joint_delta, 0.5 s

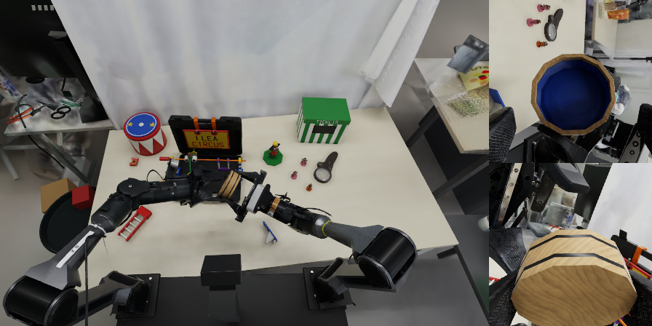R joints 33 80 -25 -25 -53 2, 247 -11 270, 52 85 0, 82 -51 25, 80. L joints -19 70 -46 -77 48 10, 236 42 295, 27 -88 -40, 8 -40 91, 98. Camera -112 -33 950, 54 -3 -84, -5 -100 0

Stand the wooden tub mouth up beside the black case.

R500500499500500501490 L436532505448429531501
